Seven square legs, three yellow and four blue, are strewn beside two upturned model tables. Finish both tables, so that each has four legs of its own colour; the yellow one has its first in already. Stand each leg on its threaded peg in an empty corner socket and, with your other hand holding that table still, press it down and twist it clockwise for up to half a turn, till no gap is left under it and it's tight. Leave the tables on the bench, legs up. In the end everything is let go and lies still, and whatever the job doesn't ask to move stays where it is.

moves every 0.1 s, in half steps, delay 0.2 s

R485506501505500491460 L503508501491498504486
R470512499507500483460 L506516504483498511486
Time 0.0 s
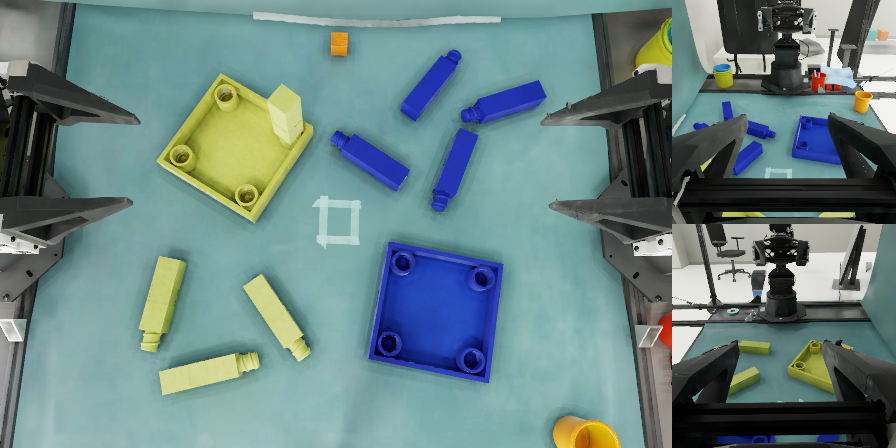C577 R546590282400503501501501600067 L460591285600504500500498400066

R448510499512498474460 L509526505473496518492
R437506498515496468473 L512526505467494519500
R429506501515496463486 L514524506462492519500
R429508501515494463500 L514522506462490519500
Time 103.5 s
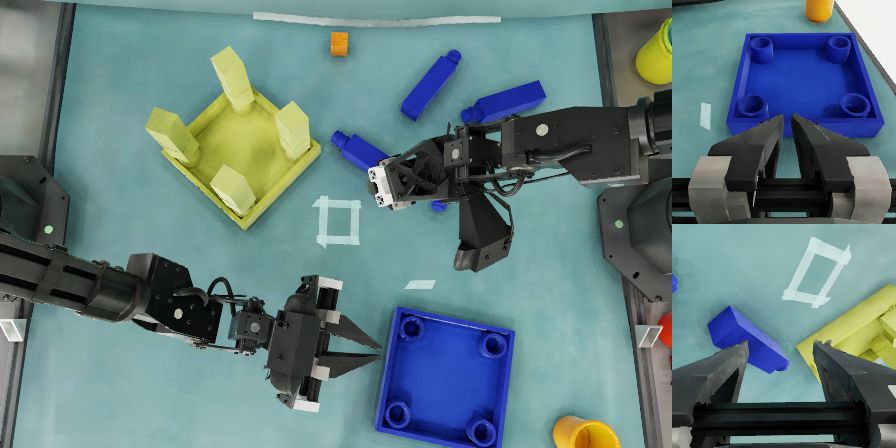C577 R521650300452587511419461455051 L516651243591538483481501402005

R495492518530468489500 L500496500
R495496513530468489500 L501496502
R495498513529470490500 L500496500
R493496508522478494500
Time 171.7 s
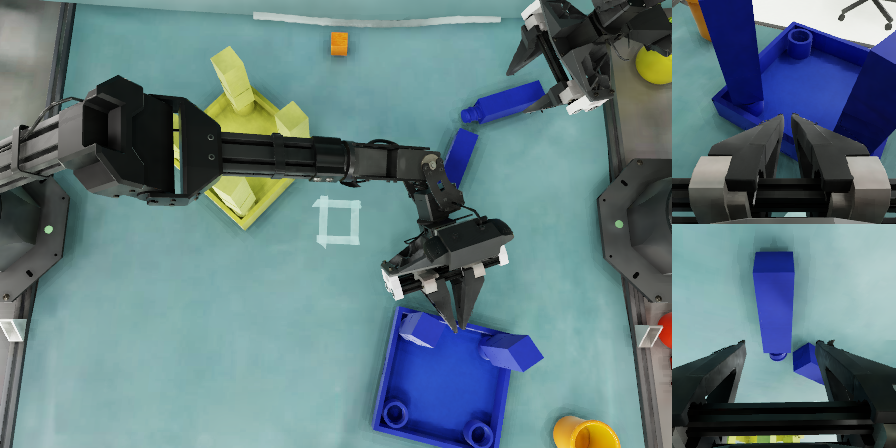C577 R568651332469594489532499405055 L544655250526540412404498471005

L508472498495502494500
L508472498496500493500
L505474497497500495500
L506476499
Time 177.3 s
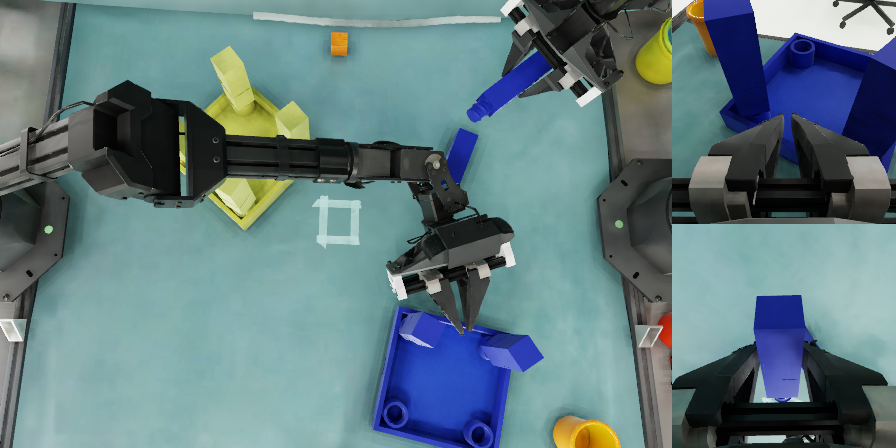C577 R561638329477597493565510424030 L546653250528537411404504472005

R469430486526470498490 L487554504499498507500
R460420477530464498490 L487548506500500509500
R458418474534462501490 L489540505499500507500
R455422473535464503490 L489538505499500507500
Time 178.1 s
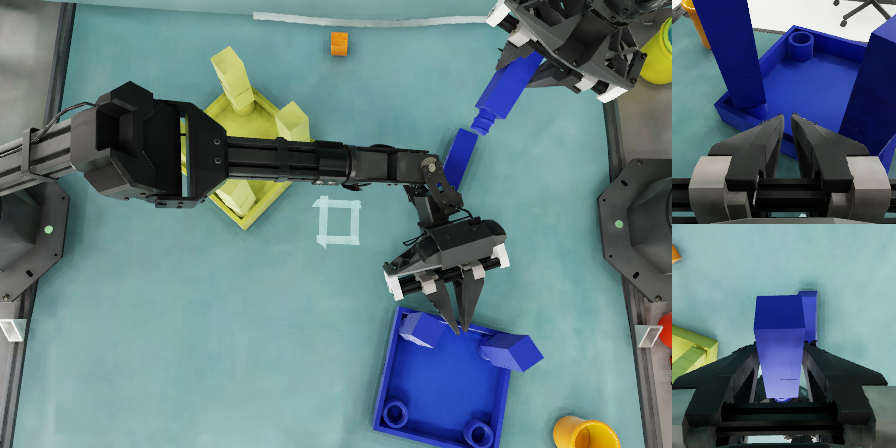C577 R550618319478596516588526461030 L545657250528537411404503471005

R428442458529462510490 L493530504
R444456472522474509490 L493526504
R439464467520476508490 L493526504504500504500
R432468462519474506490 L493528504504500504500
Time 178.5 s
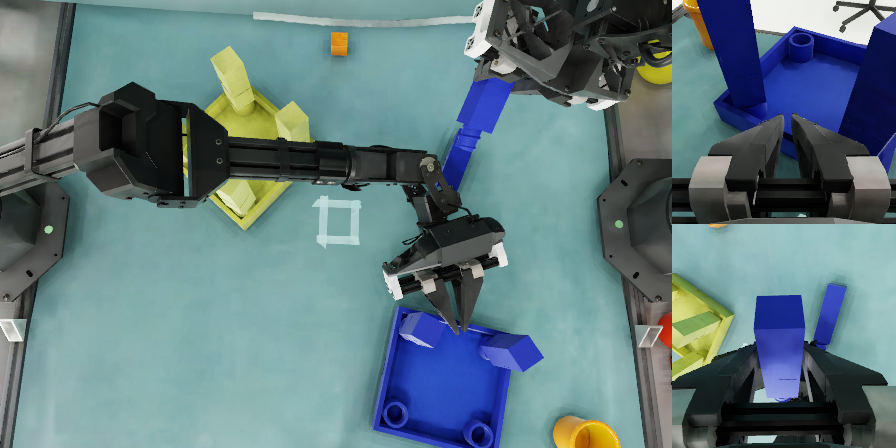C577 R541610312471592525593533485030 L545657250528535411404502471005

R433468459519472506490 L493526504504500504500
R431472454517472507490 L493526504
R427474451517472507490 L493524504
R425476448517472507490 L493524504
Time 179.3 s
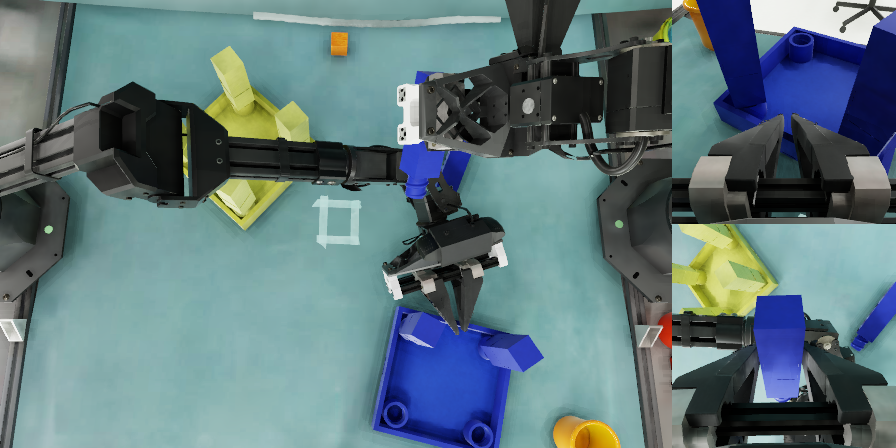C577 R521607296460586532591535521030 L545657250528535411404503471005

R452490452512480505490 L493524504
R450494444516478505490 L495524503
R444500427519472506490 L493524504
R456494442512478507490 L493526504503500505500
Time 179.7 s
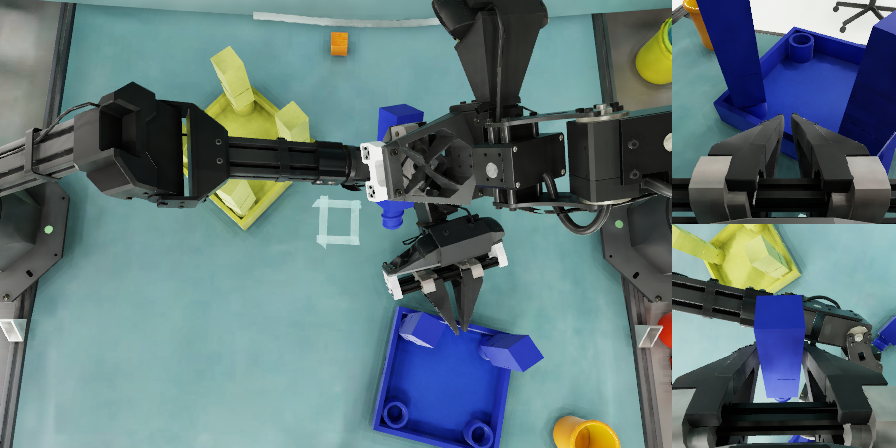C577 R514608288456584533588533534030 L545657250528535411404503471005

R463496443512480507490 L495524503
R465502437515478508490 L493526504504500504500
R463510420520474508490 L492526502503500505500
R470500439512480507490 L493526504503500505500
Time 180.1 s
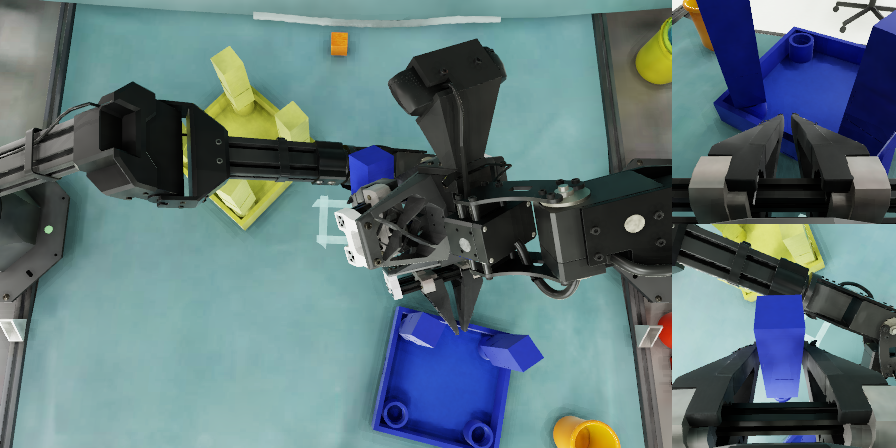C577 R508612277451580534582529549030 L545657250528535411404503471005

R480502441512480507490 L493524504504500504500
R482508437516478510490 L493524504
R484516423519474511490 L493524504
R498526414520470508490 L495524503
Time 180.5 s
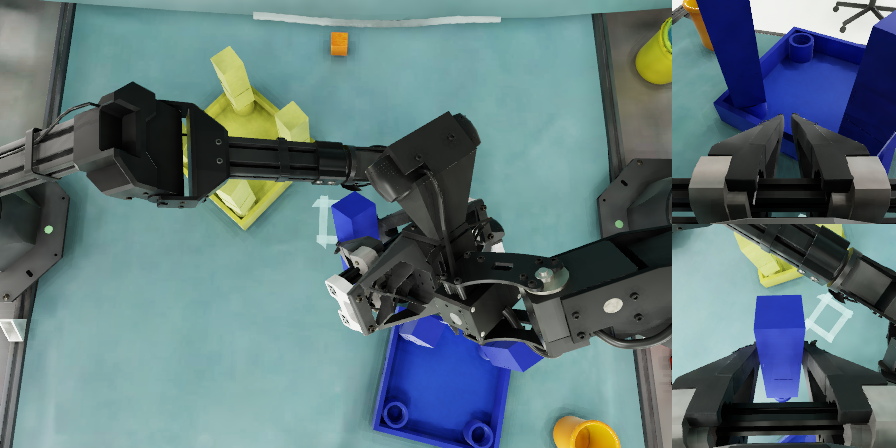C577 R506615267445576535575526561030 L545657250528535411404503471005

R506530417520468508490 L493524504
R508528425520470508490 L493524504
R512528425517470507490 L493526504503500505500
R514528424517470507490 L493524504
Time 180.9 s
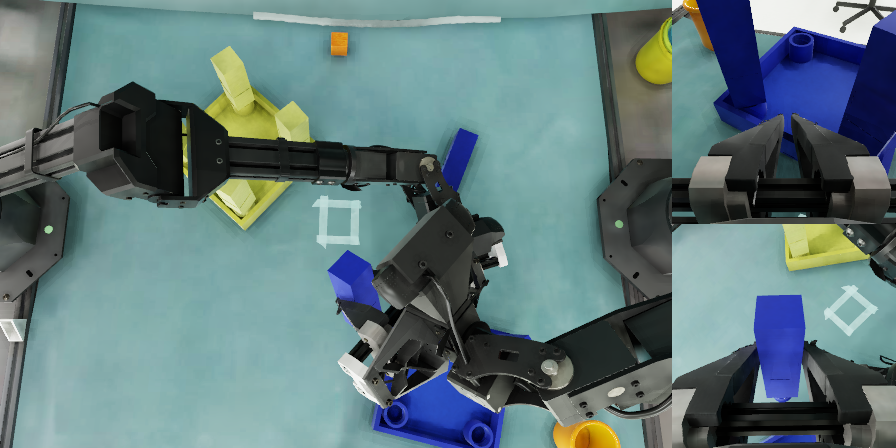C577 R507621255438571533564522573030 L545657250528535411404503471005

R517530425517470507490 L493524504504500504500
R518530424516468505490 L493524504504500504500
R520530423518468505490 L493526504503500505500
R519530426517470503490 L493524504
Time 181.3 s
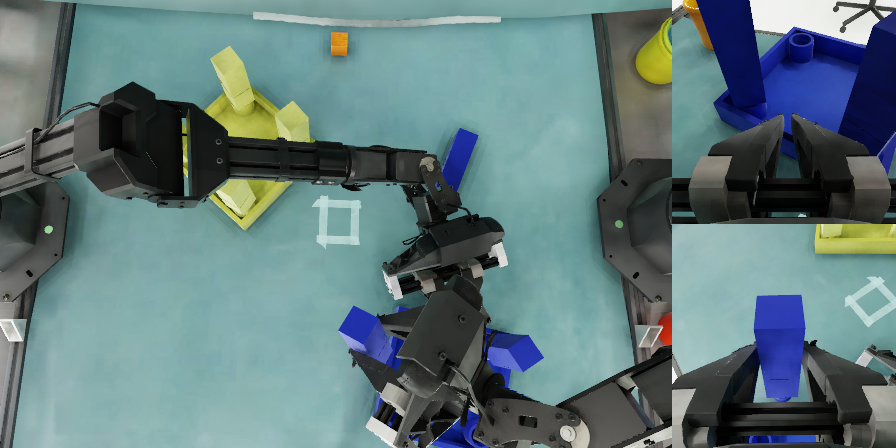C577 R511629242431566528549514586030 L545657250528535411404503471005

R519528430515472504490 L493524504504500504500
R516522438513476503490 L493524504504500504500
R512516447513480503490 L493526504503500505500
R507512456511484504490 L494524501504500504500
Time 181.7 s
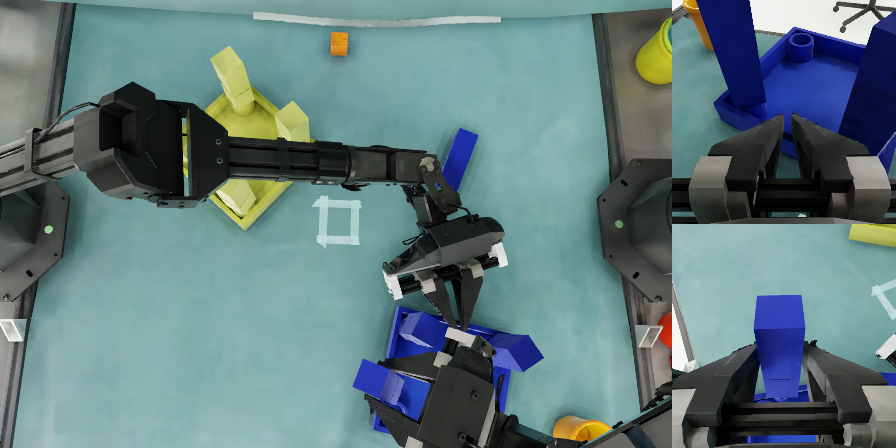C577 R515635232427564524536506593030 L545657250528535411404503471005

R502504468506488504490 L493524504504500504500
R501500470504490503490 L493524504
R501496470504492503490 L493526504503500505500
R501496470504492503490 L493526504503500505500
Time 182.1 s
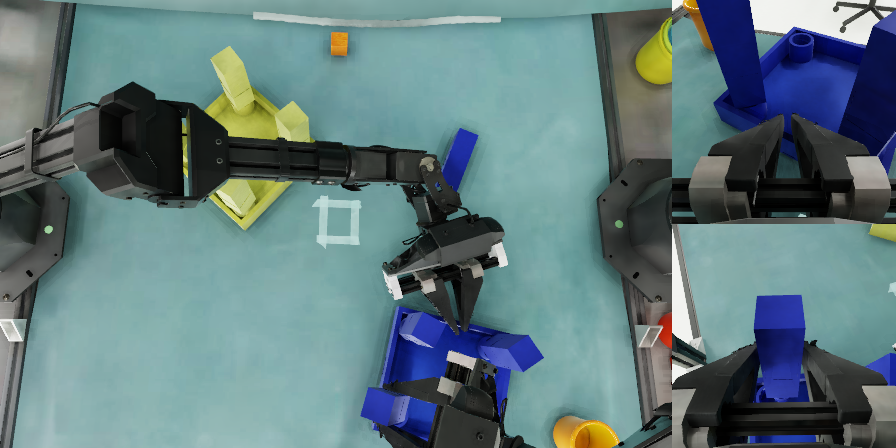C577 R516637228426564522531502595030 L545657250528535411404503471005

R499494467504490504490 L493524504504500504500
R496492469503490505490 L493524504504500504500
R497492470503490505490 L493526504503500505500
R497492470502492504490 L493526504503500505500
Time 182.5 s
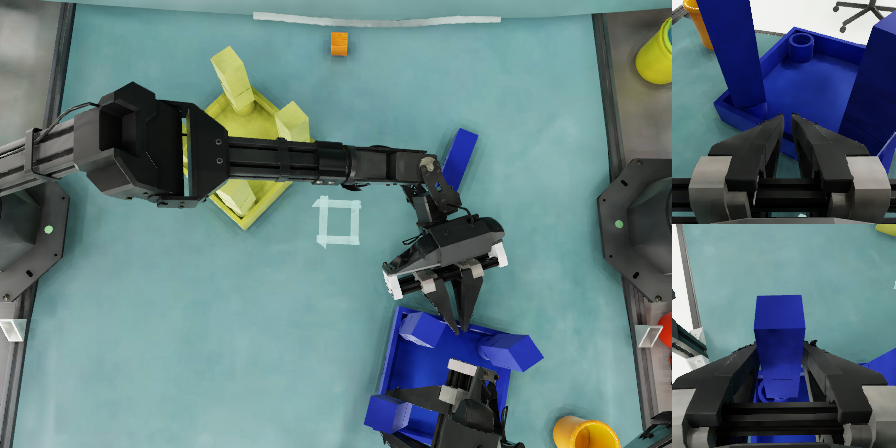C577 R517640226426564522528499596030 L545657250528535411404503471005

R496488473500494504490 L493524504504500504500
R496484478500494504490 L493524504503500505500
R494482483500496504490 L493524504
R494484483 L493524504
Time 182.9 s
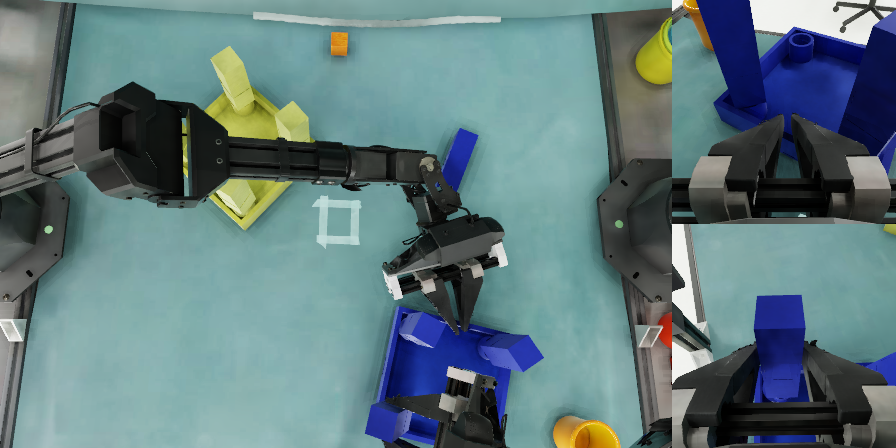C577 R517641224426564521526498597030 L545657250528535411404503471005

R494484483498496505490 L493524504504500504500
R494484483498496505490 L493524504504500504500
R496486487 L493524504504500504500
R498490492 L493526504503500505500
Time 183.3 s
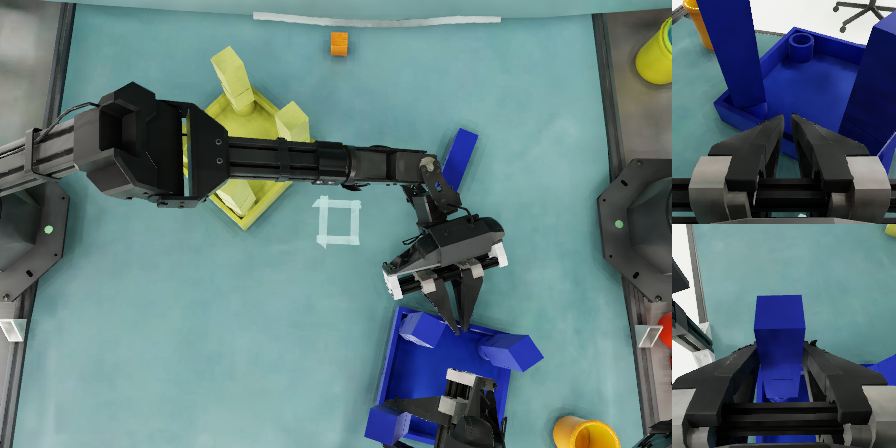C577 R517640223425563521525498597030 L545657250528535411404503471005

R498494496 L493524504504500504500
R499496498 L492526502503502505500
L493526504503500505500
L493526504503500505500
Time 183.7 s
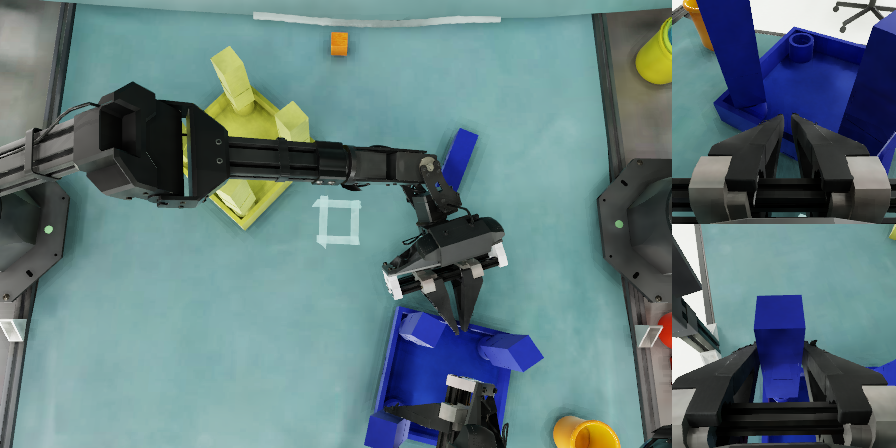C577 R516639222424562520524498597030 L545657250528535411404503471005

L493526504503500505500
L493526504503500505500
L493526504503500505500
L493526504503500505500
L493526504504500504500
L493526504503500505500
L493526504503500505500
L493524504503500505500
L492526502503500505500
L493528504503500505500
L493524504504500504500
L493524504504500504500
R500512500 L493524504503500505500
R501520502 L493524504
R502528504504500500490 L493524504504500504500
R504534507507500496490 L493524504503500505500
R505538506507498496490 L493524504
R504538507505498497490 L493526504503500505500
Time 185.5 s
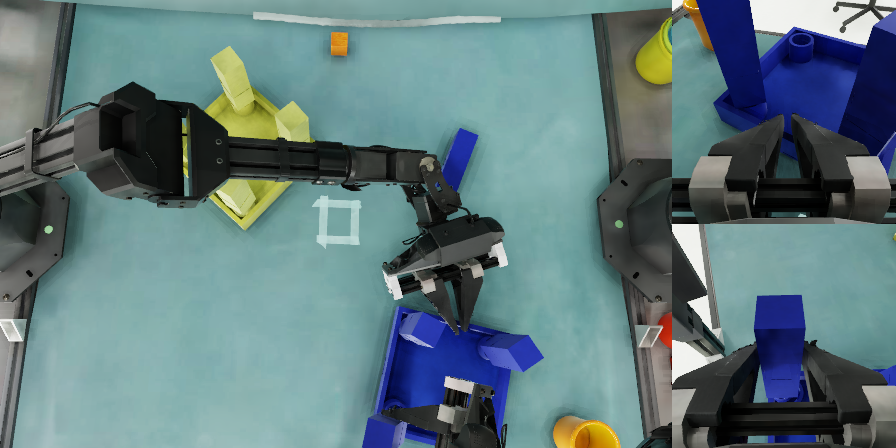C577 R516640221423561519524500597030 L545657250528535411404503471005

R504534509506500495490 L493524504504500504500
R501532511506500495490 L493526504503500505500
R499532512506500495490 L493524504
R499532512504500496490 L493524504503500505500
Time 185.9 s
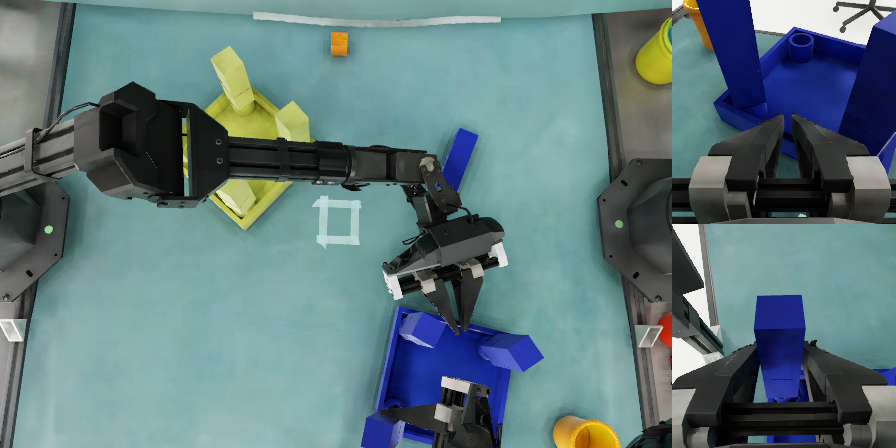C577 R515641221422560519524500597030 L545657250528535411404503471005

R502528508504500496490 L493524504504500504500
R504528507504502494490 L493524504504500504500
R505528506504502494490 L493526504503500505500
R507528505504502494490 L493524504504500504500
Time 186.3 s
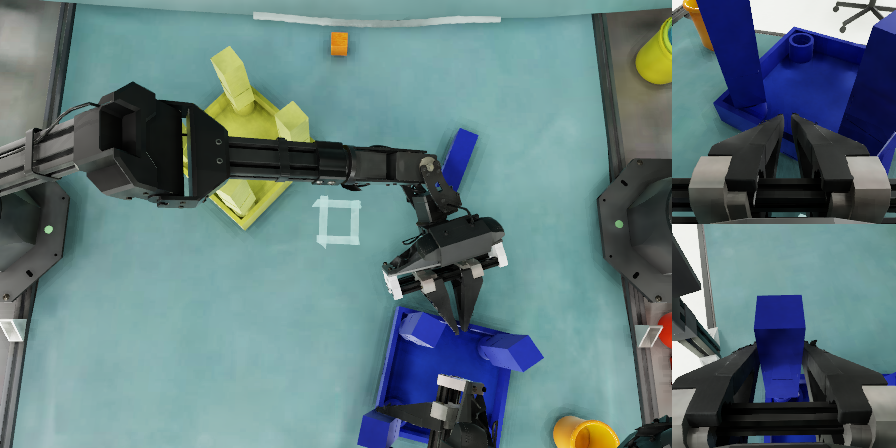C577 R515642222422559519523499597030 L545657250528535411404503471005

R506528508504502494490 L493524504504500504500
R508524503502500495490 L493526504503500505500
R509522500 L493524504
R508522498 L493524504503500505500
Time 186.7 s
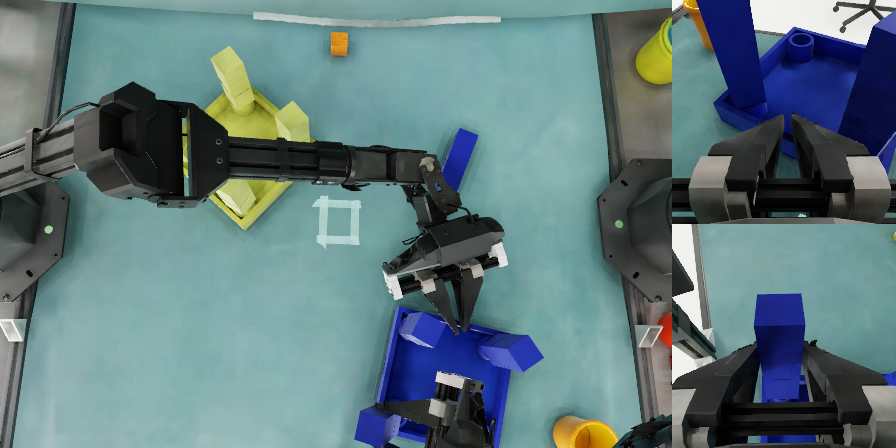C577 R514643223423560521525498597030 L545657250528535411404503471005

R506514499 L493524504504500504500
R505510497 L493524504504500504500
R505510497 L494524501504500504500
R504508498 L493524504504500504500
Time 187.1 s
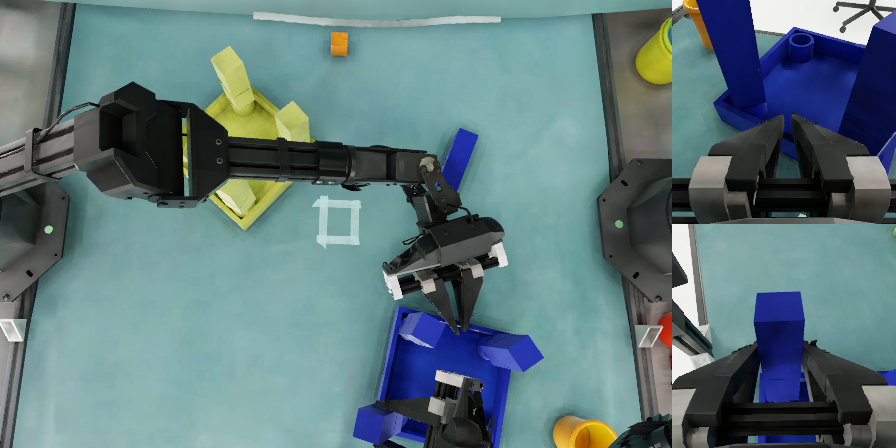C577 R515644223423561521524498597030 L545657250528535411404503471005

R505510497 L493524504
R505510497 L493524504
R505508497 L493524504504500504500
R505510497 L493526504503500505500
R506510499 L493524504504500504500
R505510497 L493524504504500504500
R505510497 L493524504503500505500
R504496498 L493524504504500504500
R500480500500500500490 L493524504504500504500
R508482498500502509490 L493524504504500504500
R515482495503502516490 L493526504503500505500
R513484496503500516490 L493524504504500504500
R511492495504496509490 L493524504503500505500
R507500496 L493524504504500504500
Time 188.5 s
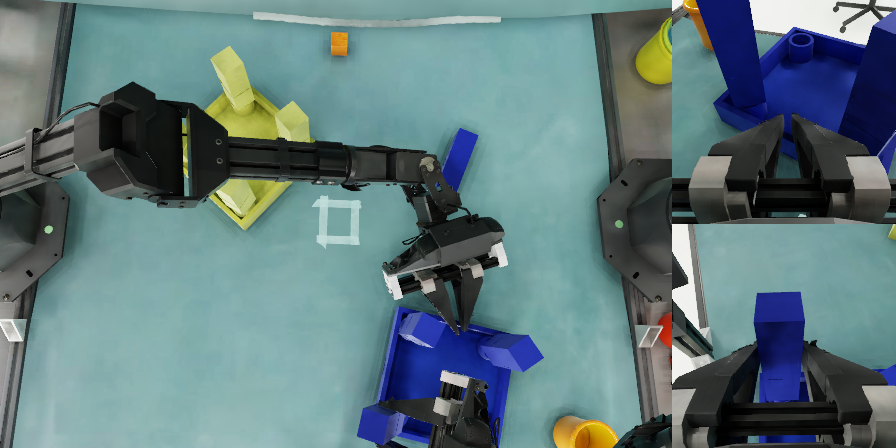C577 R516643223420556522526499597030 L545657250528535411404503471005

R504506498 L495524503504500504500
R503512496 L493524504504500504500
R501508497 L493526504503500505500
R501510497 L493524504504500504500
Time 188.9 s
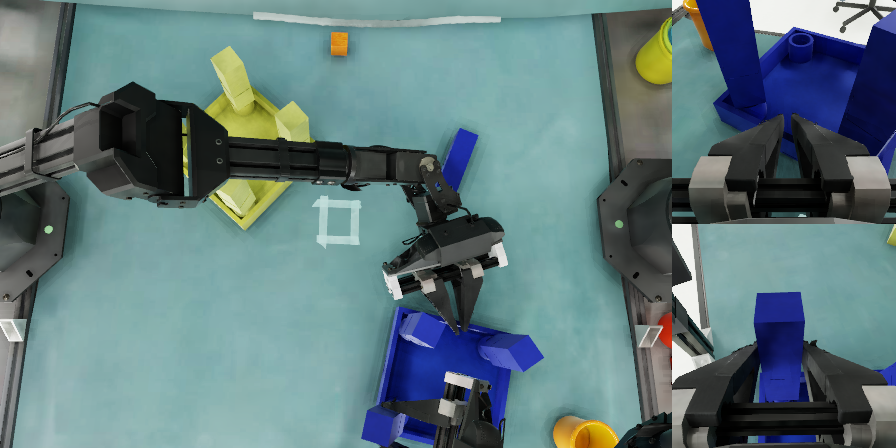C577 R516644223419555522525498597030 L545657250528535411404503471005

R497514499 L493524504503500505500
R497512499 L493524504504500504500
R499510498 L493524504503500505500
R502510499 L493524504504500504500
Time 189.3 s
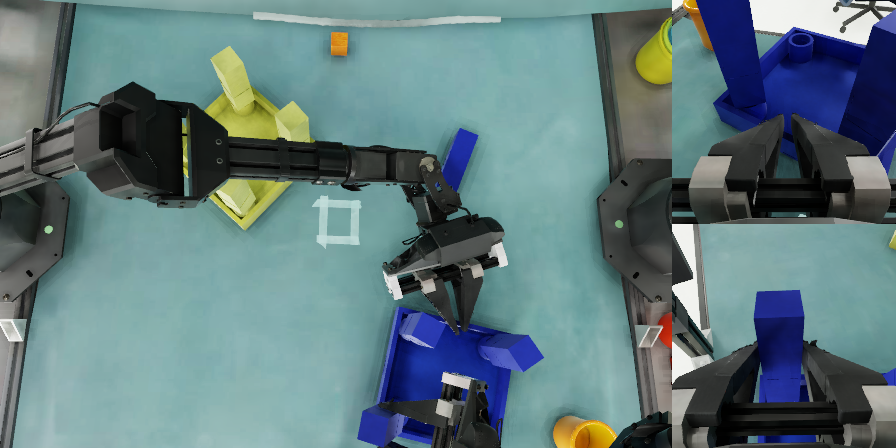C577 R515644223418554522524497597030 L545657250528535411404503471005

R503510501 L493524504504500504500
R502510499 L493526504503500505500
R503510501 L493524504504500504500
R502510499 L493524504504500504500
R502510499 L493526504503500505500
R504510498 L493524504504500504500
R503510501 L493524504504500504500
R504510498 L493524504503500505500
R502510499 L495524503504500504500
R504508498 L493526504503500505500
R503510501 L493524504503500505500
R502494499 L493526504503500505500
R502478499 L493526504503500505500
R510474497501500506490 L493524504503500505500
R516468497501500515490 L492526502504500507500
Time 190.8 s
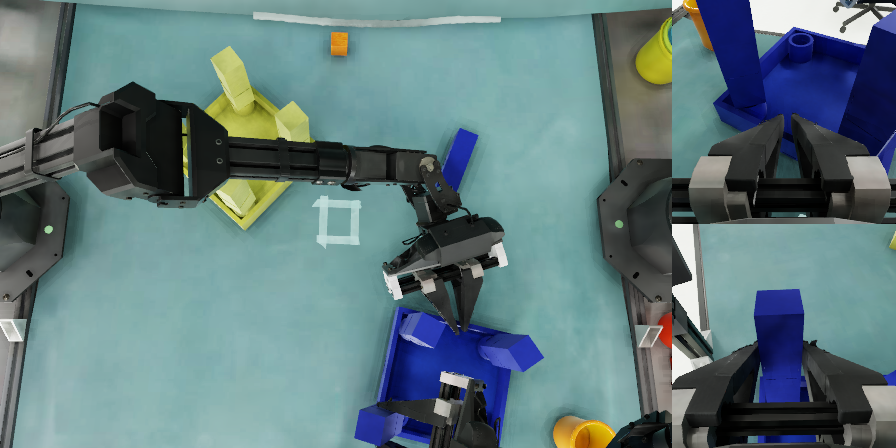C577 R515644223419554522524497597030 L545657250528535411404503471005

R513472496503498514490 L493526504504500504500
R509476496502498508490 L493526504504500504500
R504478496 L493526504504500504500
R504478498 L492524502503502505500
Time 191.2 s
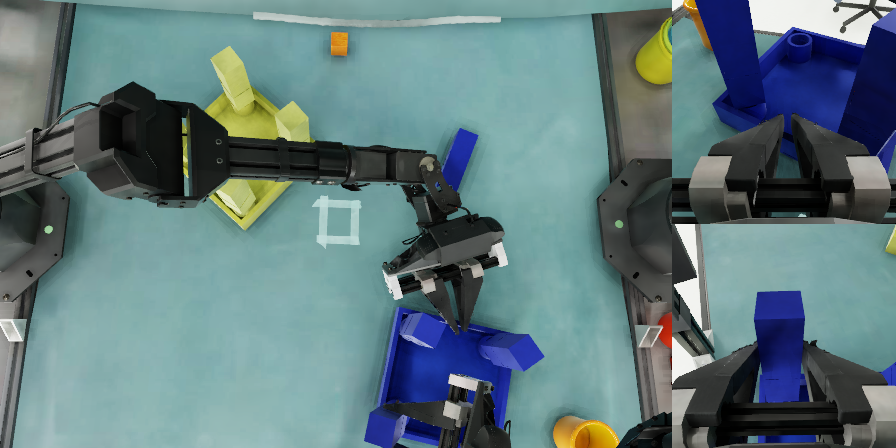C577 R517643222417551522524497597030 L545657250528535411404503471005

R504480498 L493524504504500504500
R504482498 L492526502504500504500
R502486499 L492526502503502505500
R499492503 L493524504504500504500
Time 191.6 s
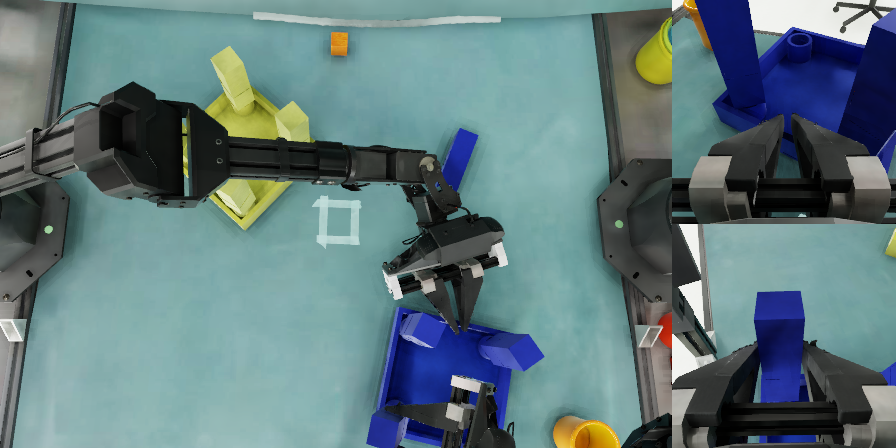C577 R517641221416550521524498597030 L545657250528535411404503471005

R496496506 L492526502504500504500
R496496506 L493526504503500505500
R496496506 L492526502504500504500
R496500504 L493524504504500504500
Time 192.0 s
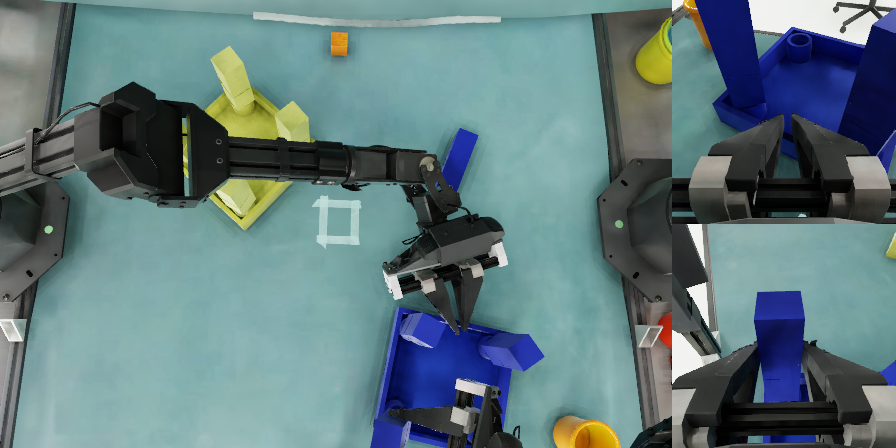C577 R518641221416550521524499597030 L545657250528534411404503471005

R497500504 L493524504504500504500
R496500502 L492524502504500504500
R497500504 L493524504504500504500
R496500502 L493524504503500505500
L493524504503500505500
L493524504504500504500
L492524502504502504500
L492524502504502504500
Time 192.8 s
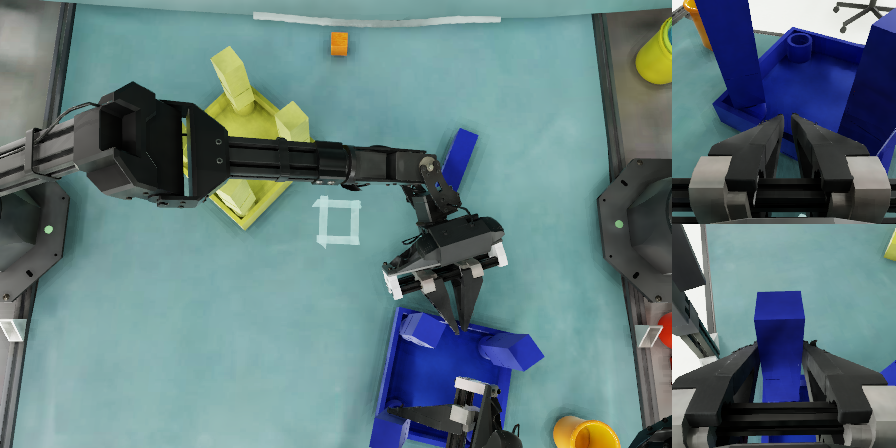C577 R517641222416550522524498597030 L545657250529534411404503471005

L492526502504500507500
L493526504504500507500
L492524502504500504500
L493524504504500504500
L493526504503500505500
L493524504504500504500
L493526504504500504500
R503510501500500496490 L493526504504500504500
R503516501498500492490 L493524504504500504500
R502520504498500492490 L492526502504502504500
R500520504 L494524501504502504500
R501522502 L493526504504500507500
R503522501 L493526504504500504500
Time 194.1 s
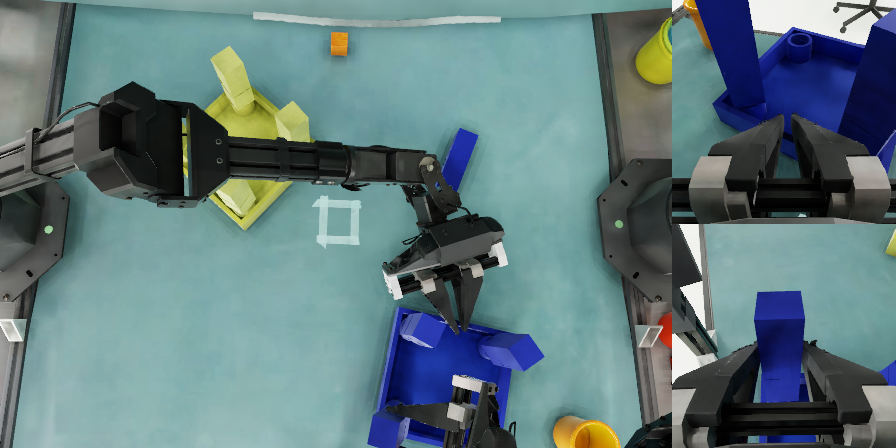C577 R517642222417552521524498597030 L545657250528534411404503471005

R500520500 L493526504504500504500
R497522499 L493526504504500504500
R499518498 L493524504504500504500
R500512500 L492524502503502505500
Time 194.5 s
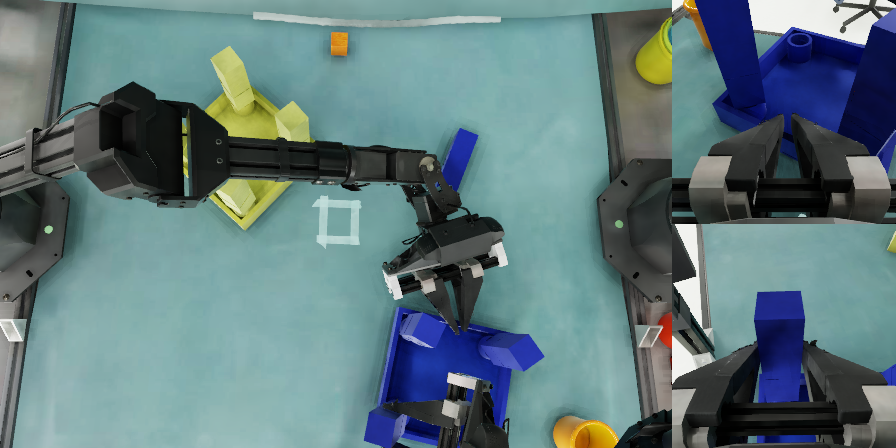C577 R516644222417552521523497597030 L545657250528534411404503471005

R501512502 L493526504504500507500
R502512499 L493524504504500504500
R502512499 L493526504504500504500
R501512502 L493526504503500505500
R502512499 L493524504504500504500
R504512498 L493526504504500504500
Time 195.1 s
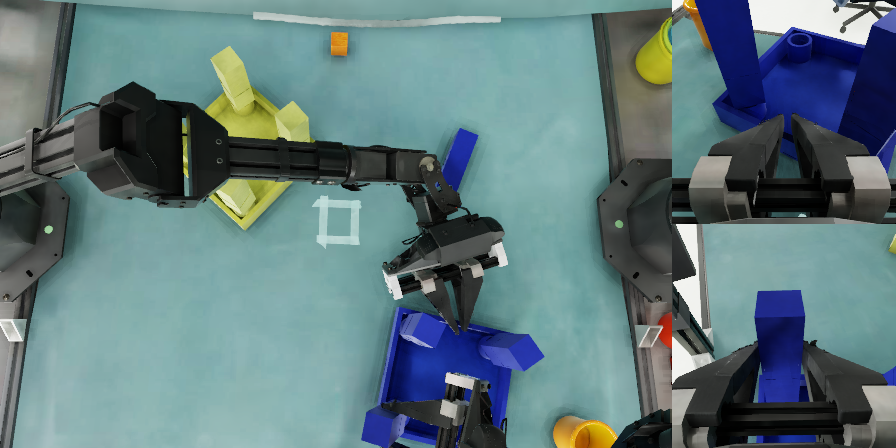C577 R516644223417552521524498597030 L545657250528534411404503471005

R504510500 L493526504504500507500
R504512500 L493524504503500505500
R505510497 L493526504504500504500
R505508497 L492526502504502504500
R504510500 L493524504504500504500
R505510497 L493524504503500505500
R504510500 L493526504504500504500
R505510497 L493526504504500504500
R502494499 L493526504504500504500
R500478500 L494524501504500504500
R507474496503500505490 L493524504504500504500
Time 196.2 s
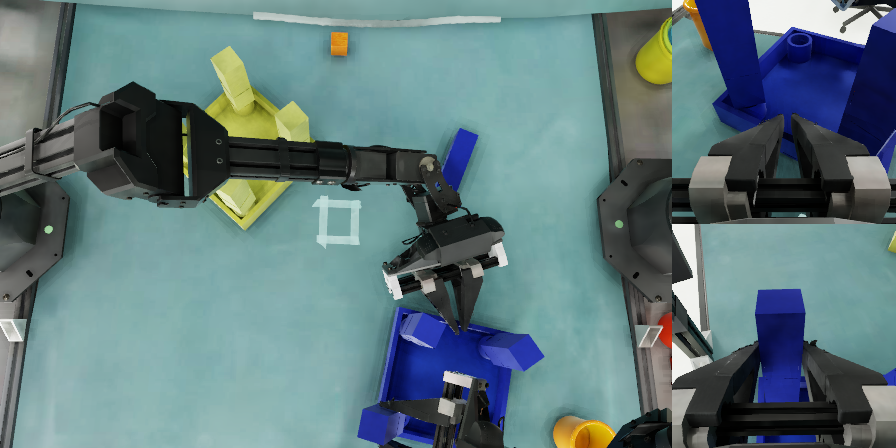C577 R515644223417552522524498597030 L545657250528534411404503471005

R517472494504500512490 L493524504504500504500
R514474493505498511490 L493524504504500504500
R510480493503498505490 L493524504504500504500
R509486496 L494524501504500504500
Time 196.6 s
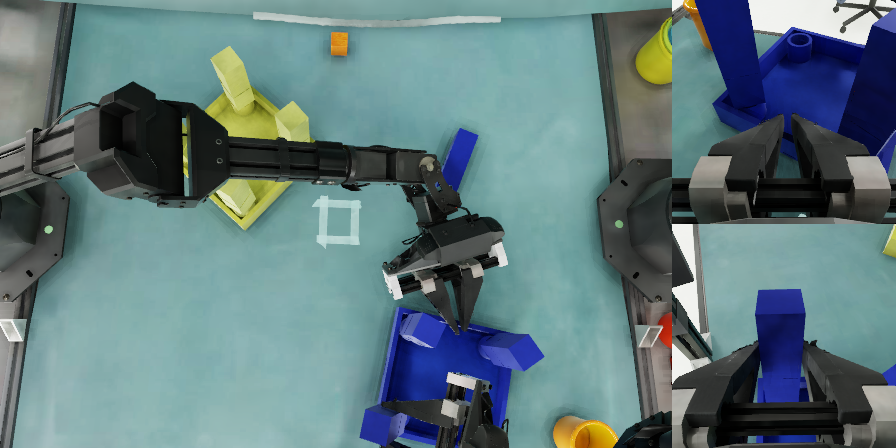C577 R516643223416549523525497597030 L545657250528534411404503471005

R508486494 L492524502504500504500
R508486494 L493524504504500504500
R508486494 L493524504504500504500
R506488495 L493524504504500504500
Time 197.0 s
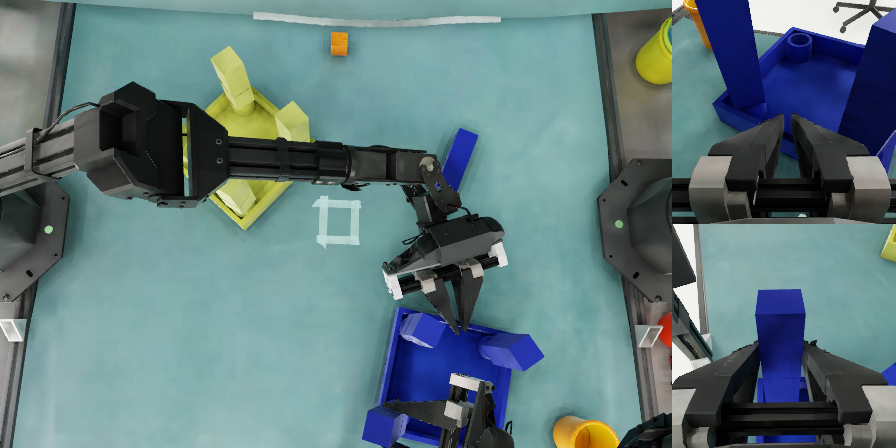C577 R516642223416549523525497597030 L545657250528534411404503471005

R504492498 L493524504504500504500
R501496502 L494524501504500504500
R499498503 L493524504504500504500
L493524504504500504500
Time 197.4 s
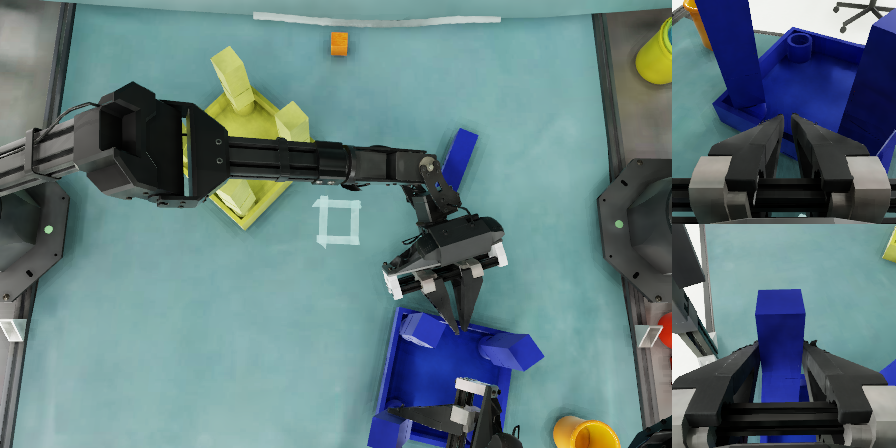C577 R518641222416549522524497597030 L545657250528534411404503471005

L493526504504500504500
L492524502504502504500
L493526504503500505500
R496508502 L493526504504500504500
R496516502 L492526502504500507500
R496518502 L492524502503502505500
R496524502 L492526502504502504500
R497532504 L493526504504500504500
R497528504 L493526504504500504500
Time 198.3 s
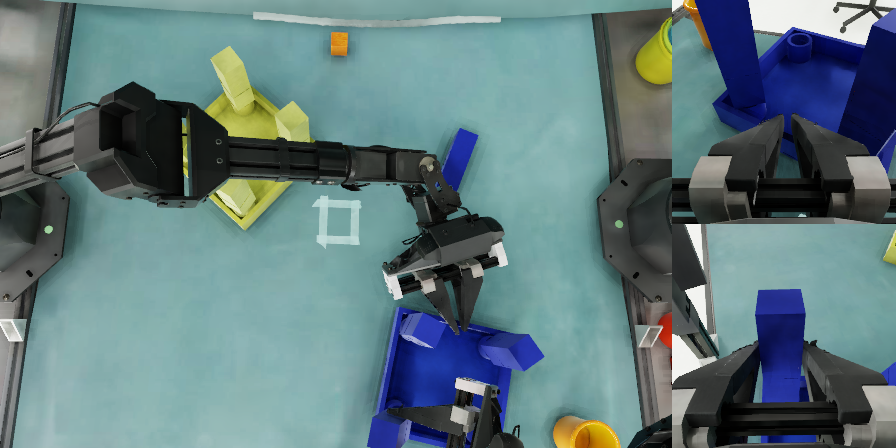C577 R517641221415548522524498597030 L545657250528534411404503471005

R493528504 L492524502504500507500
R493530504 L493526504504500507500
R495526503 L493526504504500504500
R497518499 L492524502504502504500
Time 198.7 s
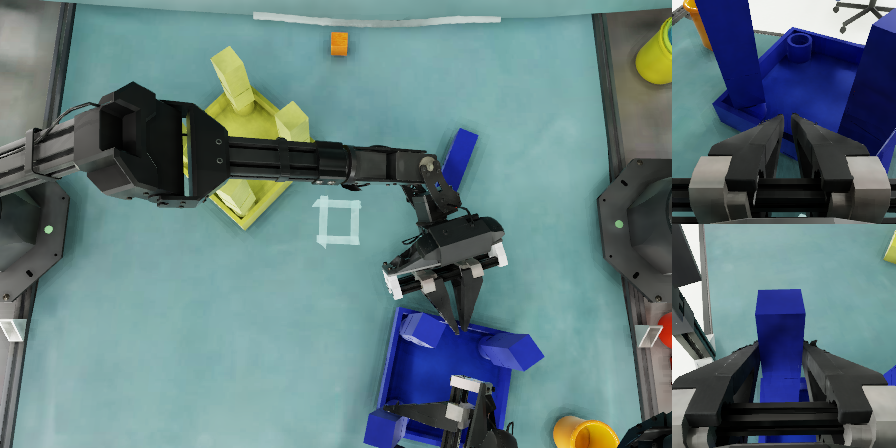C577 R516643222415548522524497597030 L545657250528534411404503471005

R497516499 L493526504504500507500
R497516499 L493528504503500505500
R497516499 L492526502504500504500
R497514499 L492524502504502504500
R499512498 L492524502504500504500
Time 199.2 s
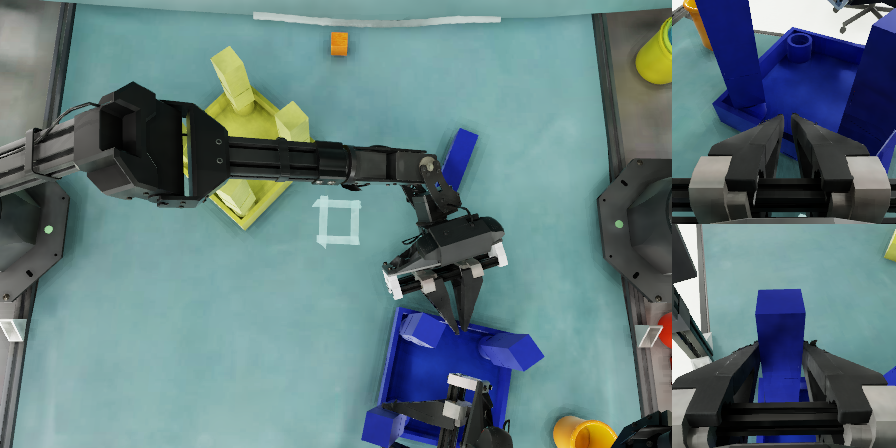C577 R516644223415548523524497597030 L545657250528534411404503471005

R499510498 L493524504504500504500
R502510499 L493524504504500504500
R502510499 L493524504504500504500
R501508497 L493524504504500504500
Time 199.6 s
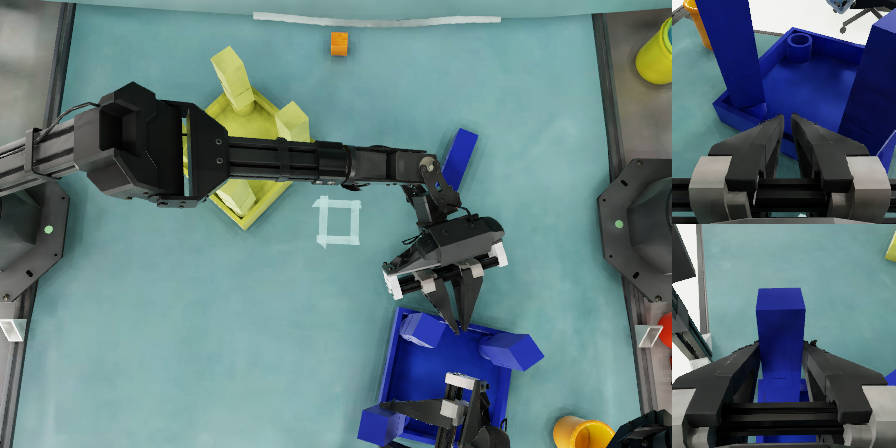C577 R515644223415547523524497597030 L545657250528534411404503471005

R502510499 L493524504504500504500
R503508496 L493524504504500504500
R504508498 L493524504504500504500
R504508498 L493526504504500504500
R504508498 L493524504504500504500
R504508498 L493524504504500504500
R504508498 L494524501504500504500
R504508498 L492524502504502504500
R504508498 L493524504504500504500
R502494499 L493526504504500507500
R501480502 L492526502504502504500
R509480496501500506490 L493526504504500504500
R517482494503500516490 L493526504504500504500
R514482493505498515490 L492526502503502505500
R512496492506496508490 L493524504504500504500
R507504496 L492524502504500504500
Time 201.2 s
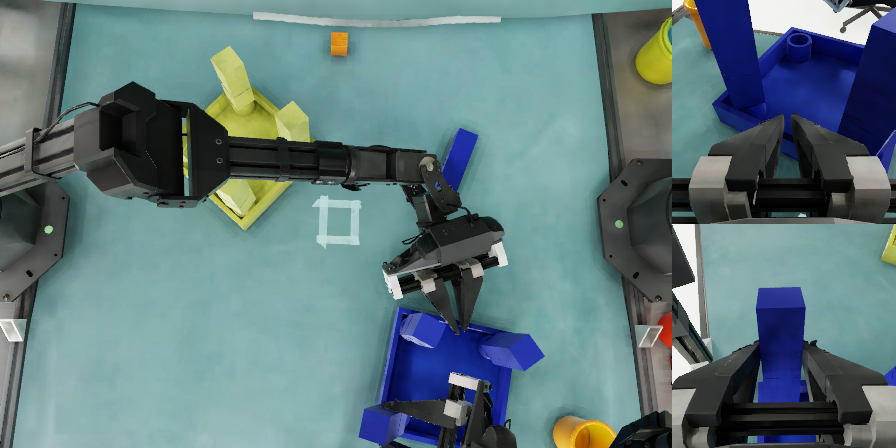C577 R516643222413543524525498597030 L545657250528534411404503471005

R506510499 L493526504504500504500
R505510497 L492524502504500504500
R506506495 L492524502504500504500
R501510497 L494524501504500504500
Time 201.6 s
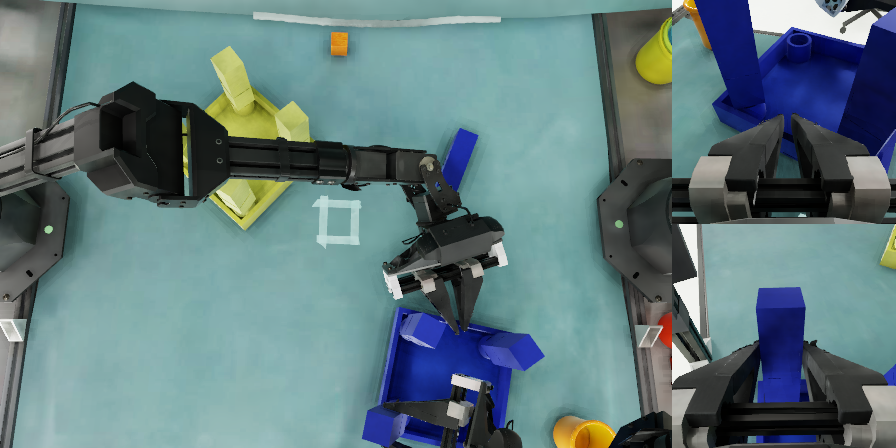C577 R516644223412542524525497597030 L545657250528534411404503471005

R498512496 L492524502504502504500
R499512498 L493524504504500504500
R502510499 L492526502505502506500
R504508498 L492524502503502505500
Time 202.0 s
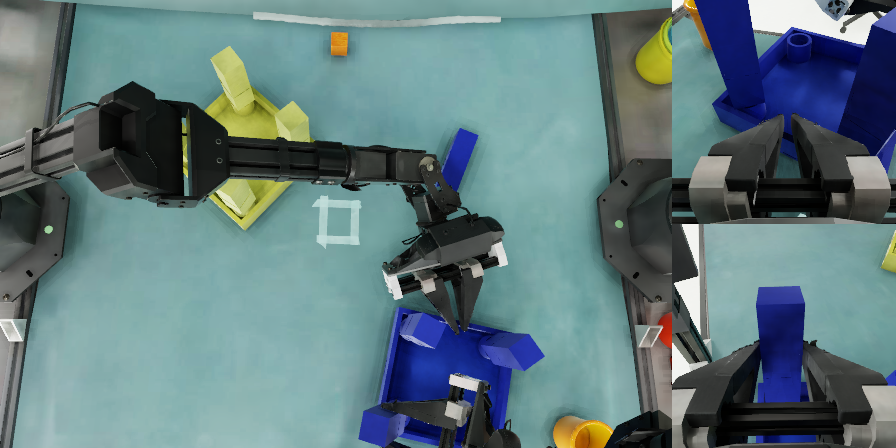C577 R516644223412540524524496597030 L545657250529534411404503471005

R504508498 L492524502504500504500
R504508498 L493528504503500505500
R504508498 L493524504503500505500
R505508497 L492526502503500505500
R505508497 L492526502503500505500
R504510498 L493524504503500505500
R505510497 L493526504503500505500
R505510497 L492526502503502505500
R505508497 L493524504503500505500
R504508498 L493526504504500504500
R505510497 L493526504504500504500
R505508497 L493524504503500505500
R505508497 L494524501504500504500
R505508497 L493524504503500505500
R507506496498500496506 L493524504503500505500
R510504497497500495500 L493524504503500505500
R516504497498500492500 L493526504503500505500
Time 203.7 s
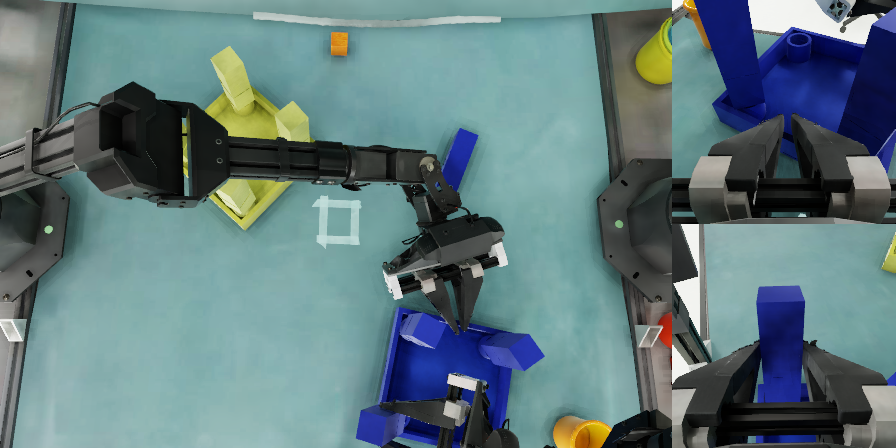C577 R515644223412540524524497597030 L545657250528535411404503471005

R522506494497500490500 L492526502503500505500
R525506492496500488500 L492526502503500505500
R530508489498498487500 L492526502503500505500
R532510489499498489500 L494524501504500504500
